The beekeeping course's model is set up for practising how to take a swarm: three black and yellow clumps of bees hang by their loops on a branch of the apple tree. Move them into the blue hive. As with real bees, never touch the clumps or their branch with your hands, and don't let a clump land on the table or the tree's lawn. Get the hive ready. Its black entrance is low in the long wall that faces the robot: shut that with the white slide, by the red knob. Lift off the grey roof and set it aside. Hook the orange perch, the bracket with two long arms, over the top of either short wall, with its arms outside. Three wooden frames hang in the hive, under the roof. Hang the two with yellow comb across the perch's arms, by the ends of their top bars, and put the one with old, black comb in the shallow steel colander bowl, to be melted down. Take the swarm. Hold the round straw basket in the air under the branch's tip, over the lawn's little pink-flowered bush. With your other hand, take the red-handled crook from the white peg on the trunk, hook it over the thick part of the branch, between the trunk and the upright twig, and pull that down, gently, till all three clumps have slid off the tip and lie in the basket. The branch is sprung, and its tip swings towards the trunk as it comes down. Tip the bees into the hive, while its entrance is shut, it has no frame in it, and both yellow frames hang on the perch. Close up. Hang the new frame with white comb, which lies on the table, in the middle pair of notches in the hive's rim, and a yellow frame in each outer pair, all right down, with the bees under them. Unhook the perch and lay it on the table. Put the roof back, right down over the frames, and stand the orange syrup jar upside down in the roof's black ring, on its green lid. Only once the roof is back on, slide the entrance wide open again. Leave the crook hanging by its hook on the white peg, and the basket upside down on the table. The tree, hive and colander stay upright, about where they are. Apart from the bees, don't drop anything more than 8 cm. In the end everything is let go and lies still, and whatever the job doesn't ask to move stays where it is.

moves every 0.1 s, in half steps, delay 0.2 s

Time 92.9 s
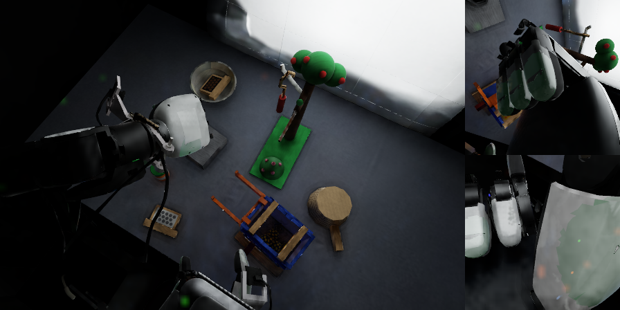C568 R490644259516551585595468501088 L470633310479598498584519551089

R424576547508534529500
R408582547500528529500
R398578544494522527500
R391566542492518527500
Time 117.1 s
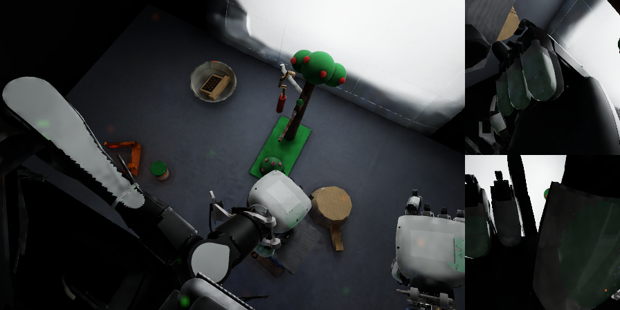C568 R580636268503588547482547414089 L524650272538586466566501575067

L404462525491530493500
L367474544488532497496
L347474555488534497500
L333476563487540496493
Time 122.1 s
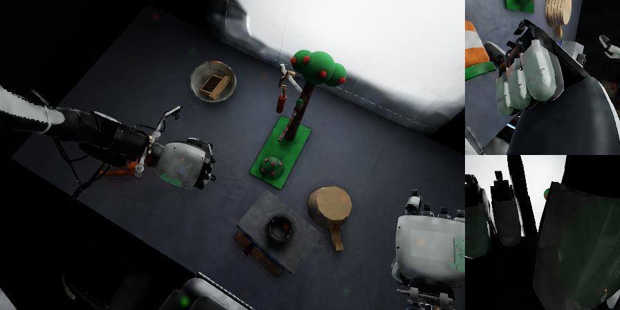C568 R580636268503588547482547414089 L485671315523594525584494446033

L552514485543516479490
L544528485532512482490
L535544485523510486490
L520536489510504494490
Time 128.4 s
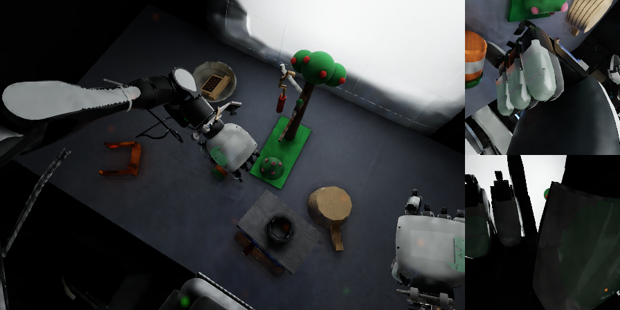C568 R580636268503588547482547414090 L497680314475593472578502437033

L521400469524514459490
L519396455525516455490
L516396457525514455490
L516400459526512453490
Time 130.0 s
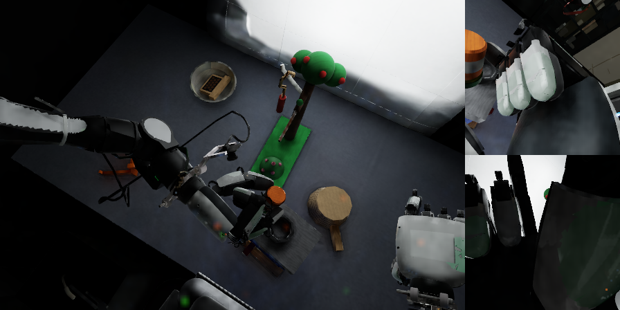C568 R580636268503588547482547414090 L520633280583552520526496403033

L525538455509514476490
L516530471503508488490
L507518483
L504502493
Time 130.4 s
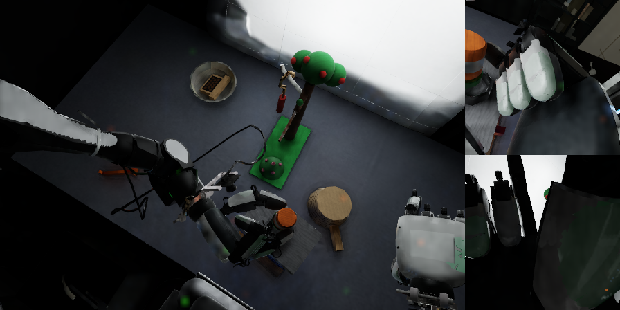C568 R580636268503588547482547414090 L524639272592535516517501401033

hold
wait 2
L496504499497500497490
L494510498493500494490
L495512496
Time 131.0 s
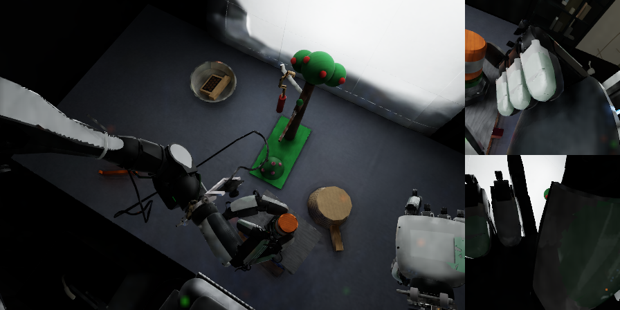C568 R580636268503588547482547414090 L525638272593534516516500401033

L499510498
hold
hold
hold
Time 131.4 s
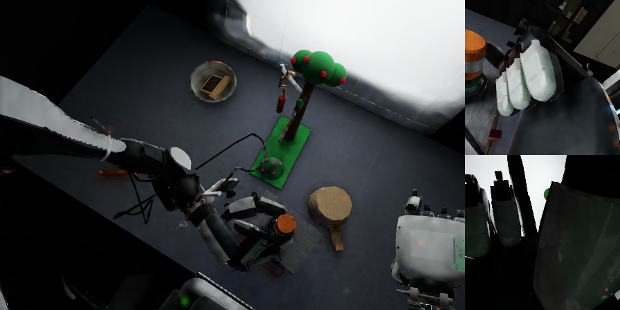C568 R580636268503588547482547414090 L524640272593533515516498401033

hold
L498502499
L496506501
L498512501
L499516502
L500518500
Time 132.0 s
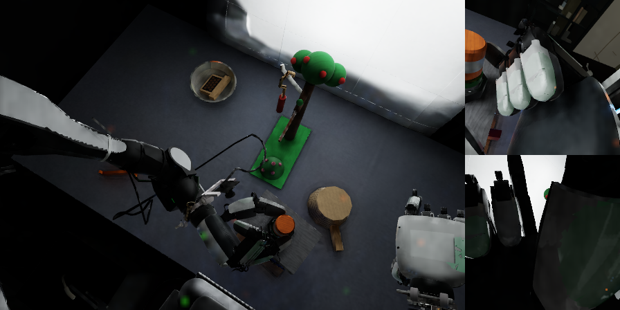C568 R580636268503588547482547414090 L523641272593533514516498401033

L501518496
L501514498
L501506498
hold
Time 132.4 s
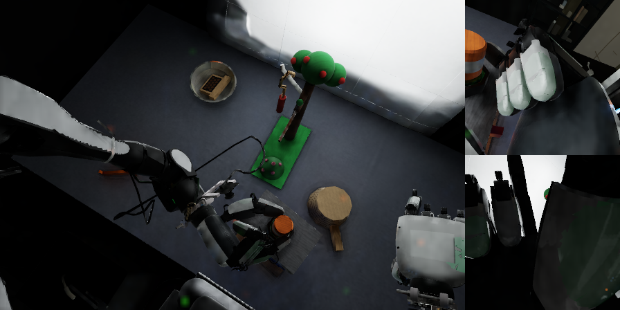C568 R580636268503588547482547414090 L524644272593533514516498401033

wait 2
L500506500
L500514500
L500512500500500500521
L501506498500502500521
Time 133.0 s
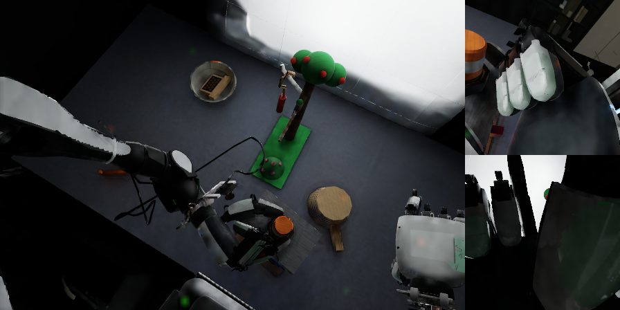C568 R580636268503588547482547414090 L523645272593533515516498401033

L501502498499502502513
L500500500499500502509
L500500500500500500507
L500500500500500500506
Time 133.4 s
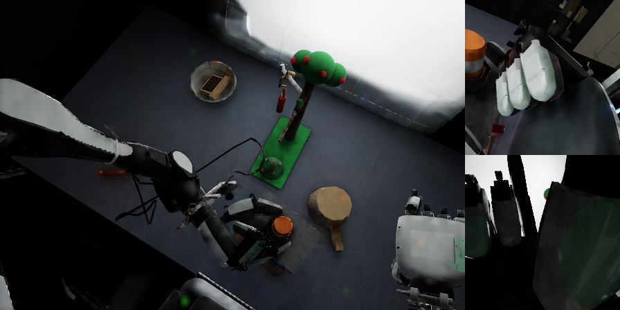C568 R580636268503588547482547414090 L524646272593533514516497401042

L500500500500500500505
L500500500500500500505
L500474500500500500505
L500448500500500500505
L477436523495488505500
L452442547490476512500
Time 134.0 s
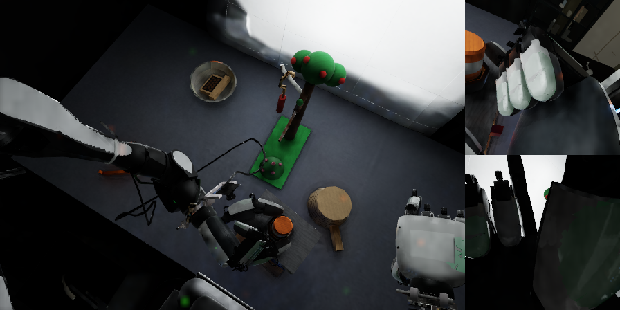C568 R580636268503588547482547414090 L524642271593534513515497401043

L425448566488464520500
L412448577489458526500
L415454574489454530500
L420458569493454533500
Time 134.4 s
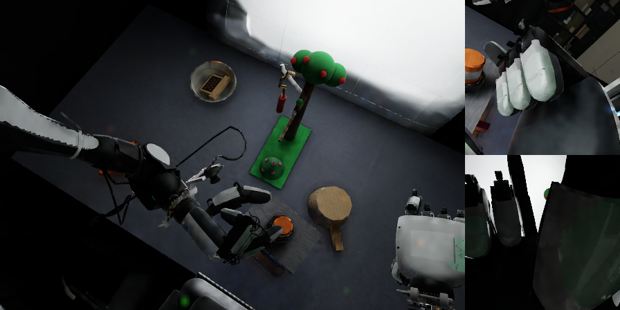C568 R580636268503588547482547414090 L514632279585546525534488407043

L441488554495458540500
L459512542498462543500
L494544515492470543496
L522564489485476539500
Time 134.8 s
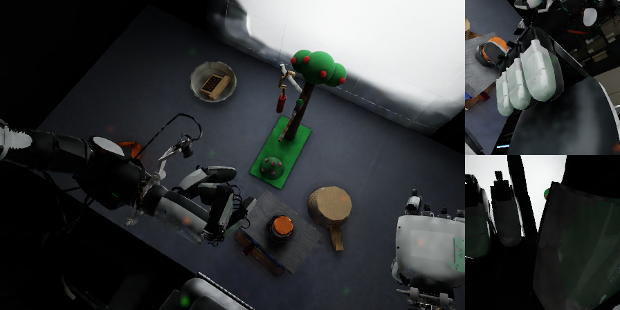C568 R580636268503588547482547414090 L503632288560569541561494421043

L522562444472486525500
L512554404458494515500
L486554386452494507500
L468554393455488504500
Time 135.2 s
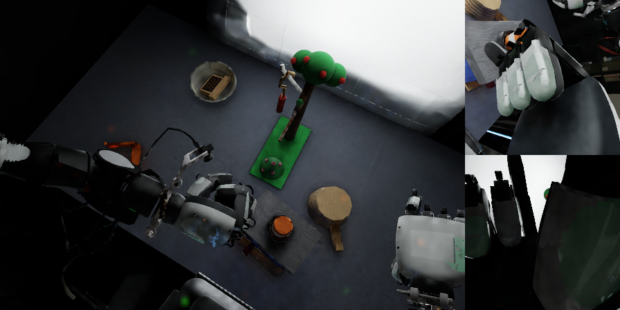C568 R580636268503588547482547414090 L504643282539586534572495431043

L470580423481494501500
L483598450511506497500
L509602453522520494500
L530592446526530491500
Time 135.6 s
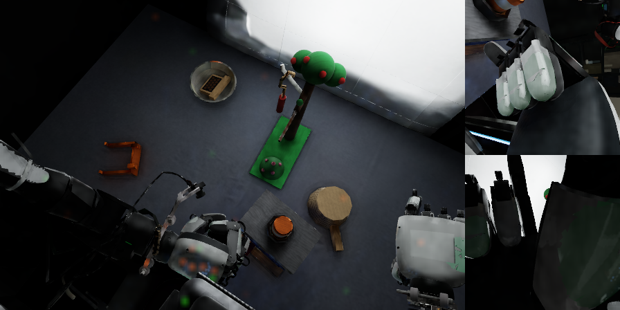C568 R580636268503588547482547414090 L500654270541586531573490433043

L541572441525530486500
L541558441522528488500
L525536455510516494500
L511518474499506498500
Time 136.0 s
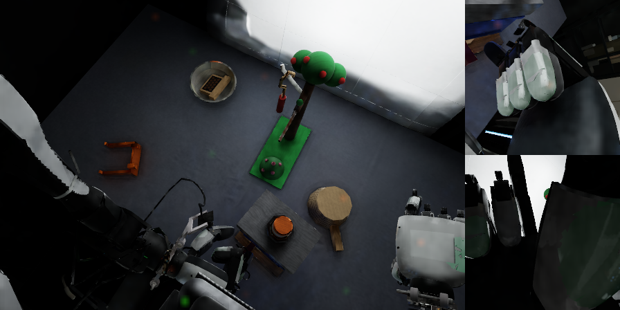C568 R580636268503588547482547414090 L506669262553575540558502419043

L505504489
L501500496
hold
hold
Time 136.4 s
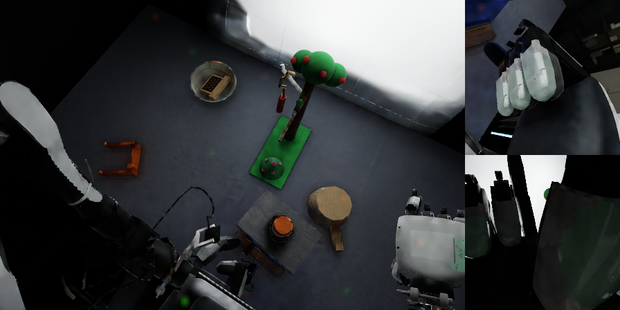C568 R580636268503588547482547414090 L507670260554575538557501418043

L506522508
L513544514
L515548514
L514540510
L510522501500502500468
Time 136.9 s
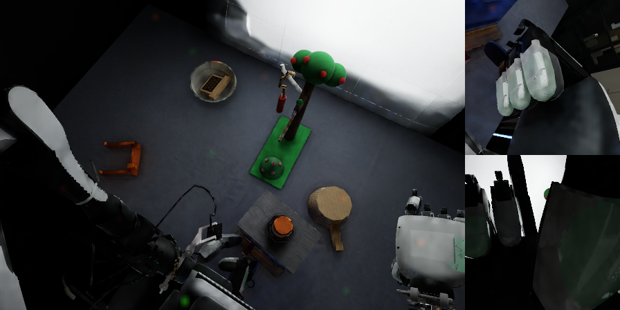C568 R580636268503588547482547414090 L508676263554575539557502418043

L505508495501502498468
L503500497501500498479
L502498499498500499492
hold
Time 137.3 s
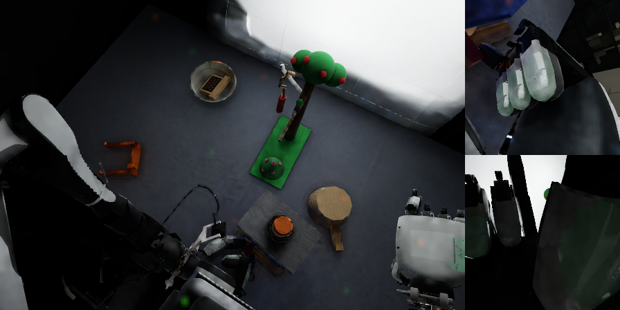C568 R580636268503588547482547414090 L509679263554575539557501418015

hold
hold
L513500489
L525500478
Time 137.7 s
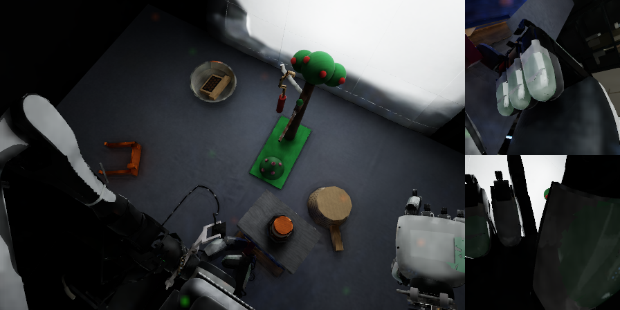C568 R580636268503588547482547414090 L509679263554575538557501418015

L536498467
L539496465
L539496463
L539498463
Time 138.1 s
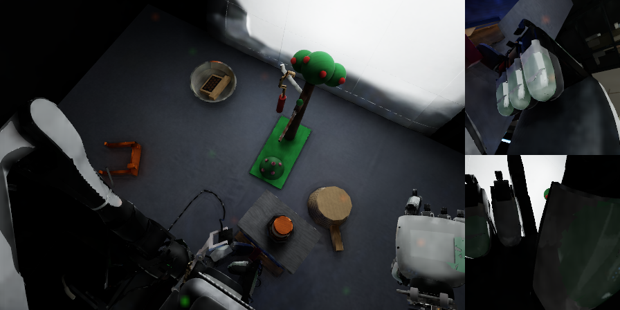C568 R580636268503588547482547414090 L515679258554575538557501418015

L525498476
L512498487
L505498495
L505498497
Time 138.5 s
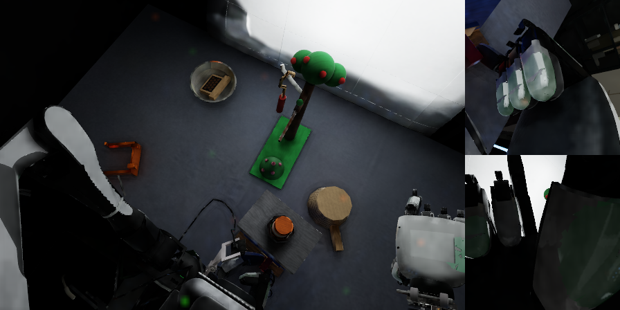C568 R580636268503588547482547414090 L518679255554575538557501418015

L505498497
L505498497
L503498497
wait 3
L501500498500500500522
L501500498500500500522
L500500500500500500515
L497502503502500501510
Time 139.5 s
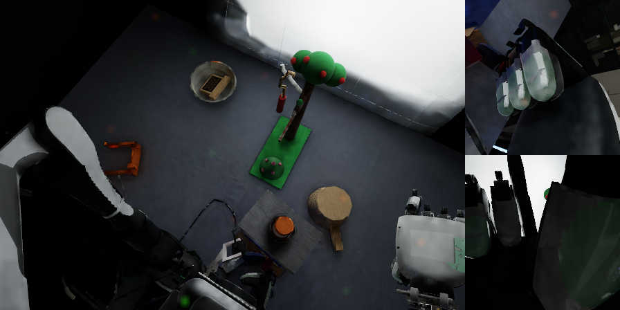C568 R580636268503588547482547414090 L519679254554575538557500418022

L496502505502500501507
L497502503500500500506
L497502503500500500505
L499502504500500500505
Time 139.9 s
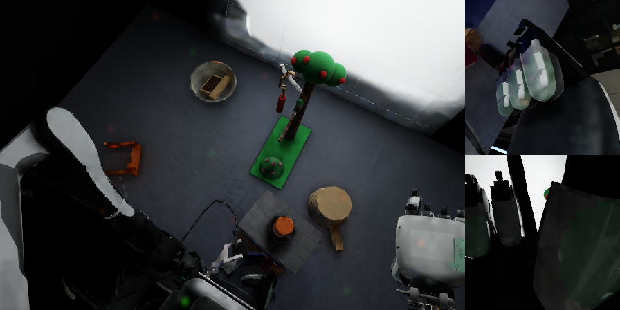C568 R580636268503588547482547414090 L519679254555575538556500417027

L490474491500500500505
L483446481500500500505
L478428475
L475426476
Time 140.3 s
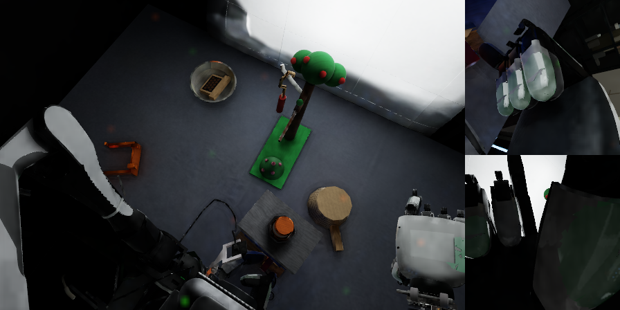C568 R580636268503588547482547414090 L518675253555574538556501417028

L484454491
L491482502
L498498508
L498500506
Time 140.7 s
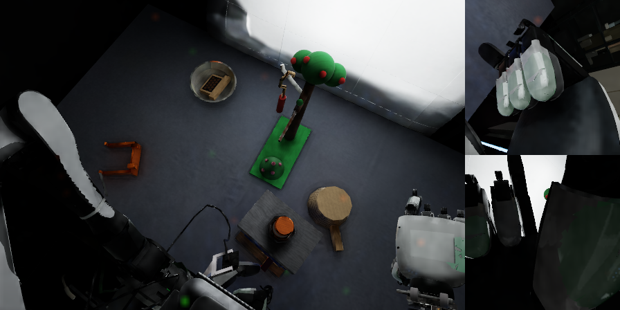C568 R580636268503588547482547414090 L515665249556574537556500417028

hold
hold
hold
hold
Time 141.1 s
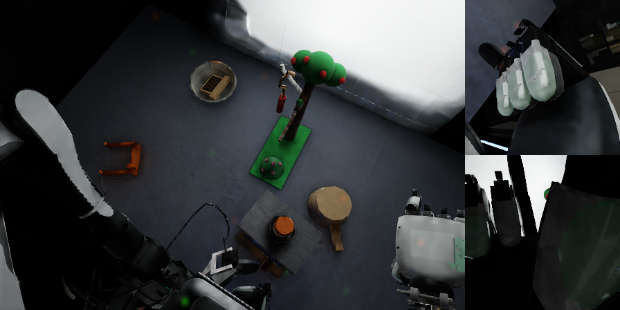C568 R580636268503588547482547414090 L515665249555574537556500417028

hold
hold
hold
hold
